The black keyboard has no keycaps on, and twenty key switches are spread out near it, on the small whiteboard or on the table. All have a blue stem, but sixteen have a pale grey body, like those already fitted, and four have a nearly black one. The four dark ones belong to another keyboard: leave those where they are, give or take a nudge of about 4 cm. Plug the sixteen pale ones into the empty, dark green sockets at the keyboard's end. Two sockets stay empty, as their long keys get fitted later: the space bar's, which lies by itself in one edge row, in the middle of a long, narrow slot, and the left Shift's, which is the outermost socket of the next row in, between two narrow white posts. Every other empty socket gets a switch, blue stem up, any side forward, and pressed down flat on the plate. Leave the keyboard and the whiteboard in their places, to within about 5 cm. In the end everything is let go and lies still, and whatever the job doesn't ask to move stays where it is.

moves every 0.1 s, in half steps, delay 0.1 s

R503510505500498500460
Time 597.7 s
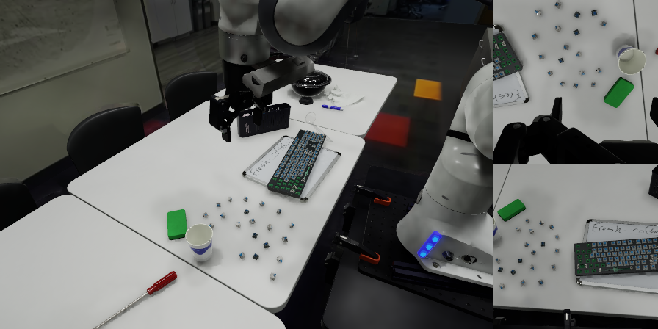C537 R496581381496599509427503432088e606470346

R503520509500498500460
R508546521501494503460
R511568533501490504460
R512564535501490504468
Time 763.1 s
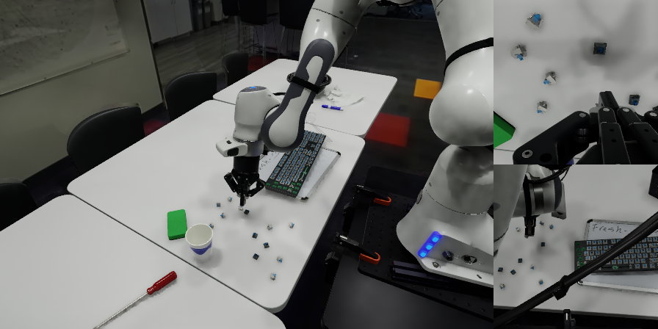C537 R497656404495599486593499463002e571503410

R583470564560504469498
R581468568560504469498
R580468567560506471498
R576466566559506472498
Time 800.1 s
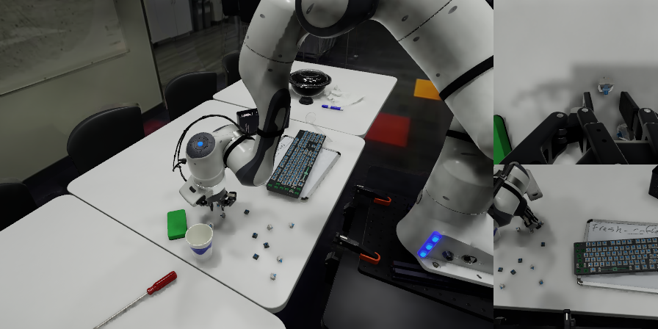C537 R472671414501594534600500496035e538517388

hold
hold
hold
R499500502500500500472
R499502502500500500472
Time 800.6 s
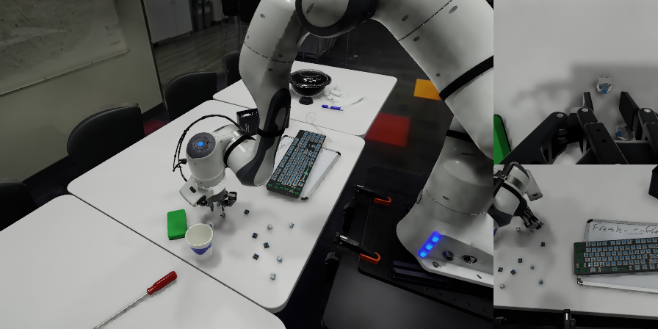C537 R473671414501594534600500496032e539517388

R499502502500500500475
R499502502500500500485
R499502502500500500494
hold
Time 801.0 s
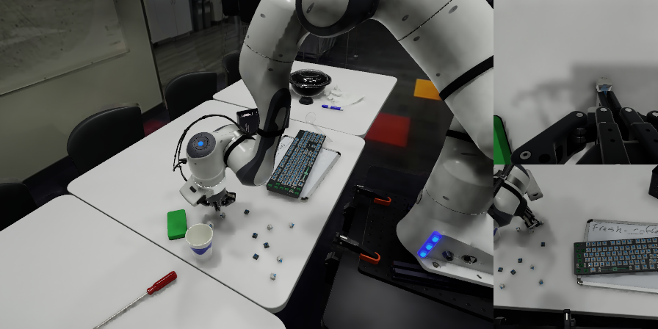C537 R473671414501594534600500496007e539517389

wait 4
R498502499500500500494
R498502499500500500494
R498502499500500500495
hold
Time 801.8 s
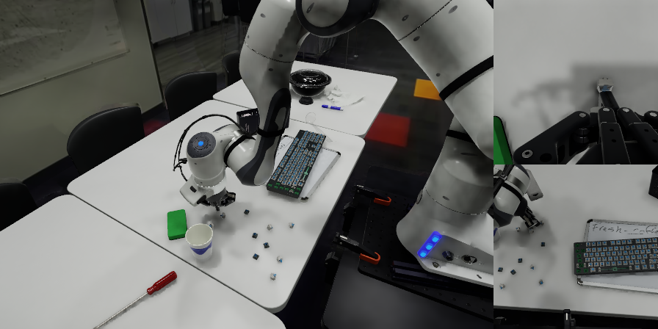C537 R473671414501594534600500496002e539516389

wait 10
R498456499
R498412499
R506386502494502500498
R523372505489502501498
R555398511474508504498
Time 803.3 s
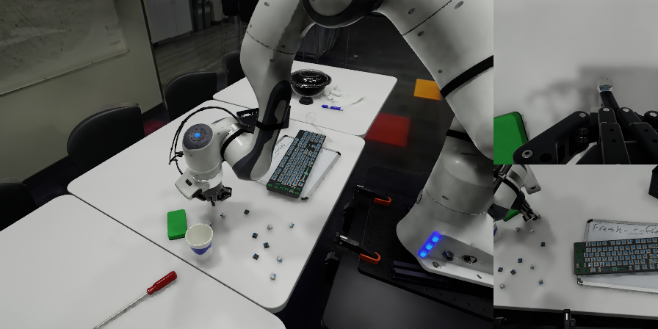C537 R469661415499594533600503495002e543512390

R579428516462512507498
R596460520452514512498
R602478522447514515498
R604486522447514517498
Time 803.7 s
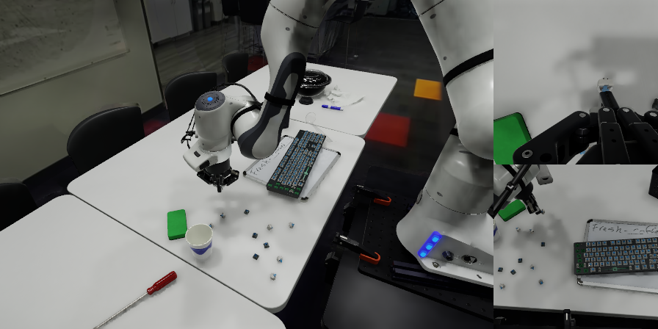C537 R479654420496599515599506487002e556504399

R599486519447514517498
R593486517447516517498
R586488514447516517498
R584494512445514516498
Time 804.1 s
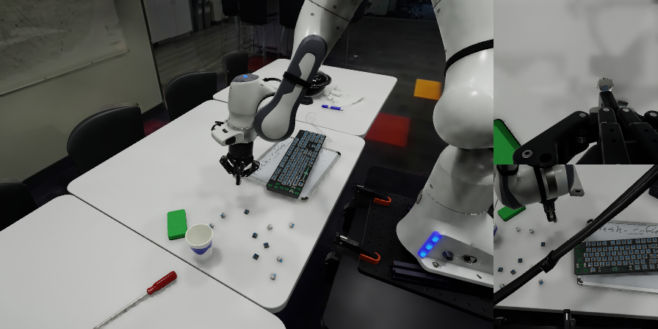C537 R493652426489599491597508476002e575505413

R582498511443514514498
R579500510441512513498
R574500511441512513498
R569498513441512513498
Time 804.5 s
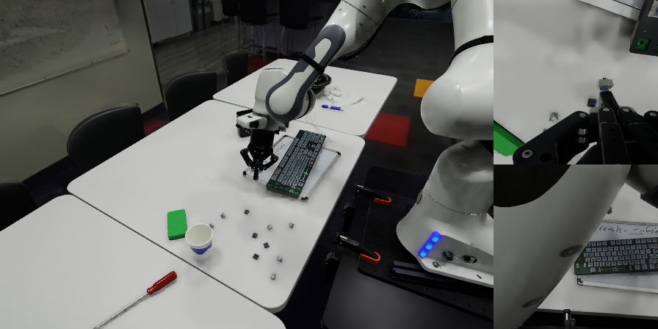C537 R508652431484593467594504466002e596510424

R560498515444512512498
R536498507457508511498
R524500503459508510498
R517500499462506509498
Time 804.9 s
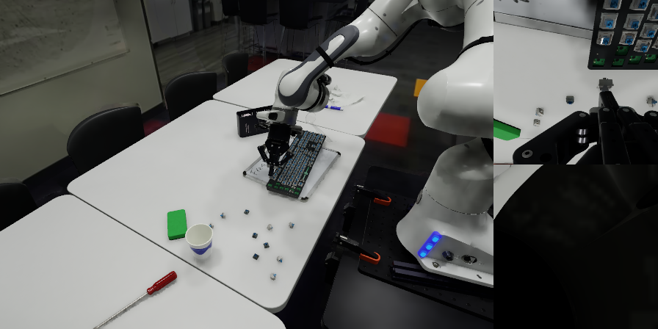C537 R519653435478583449591499459002e610519428

R513500498464504508498
R513502500468502507498
R511506499472502508498
R509506499477502507498
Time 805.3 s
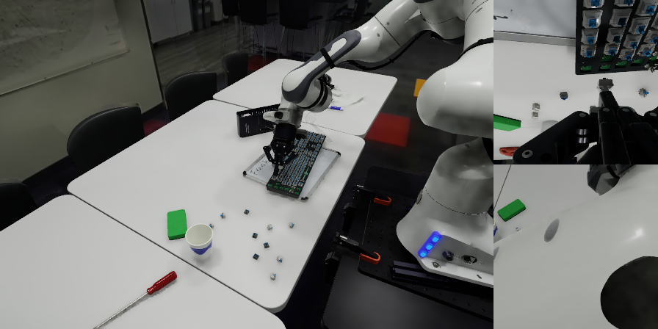C537 R522654436476575439590494457002e615525430

R508506496481500507498
R506508495483500507498
R506510494486500506498
R504510493486500506498
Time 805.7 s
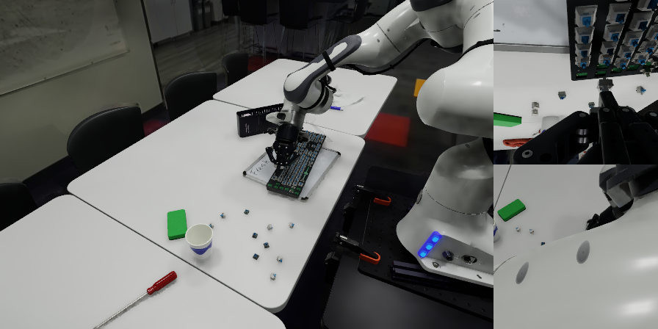C537 R524656437474571435589492456002e616530432

R502508492488498505498
R500506492490498505498
R499502491492496506498
R499500489494496505498
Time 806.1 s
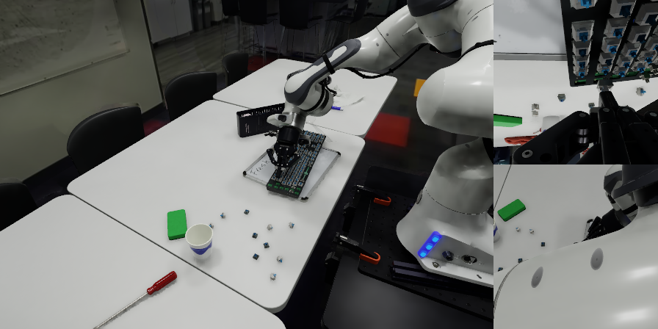C537 R524658437473570433589492455002e617532432

R499498489494496505498
R499496489494496505498
R499496489494496505498
R499496489494496505498
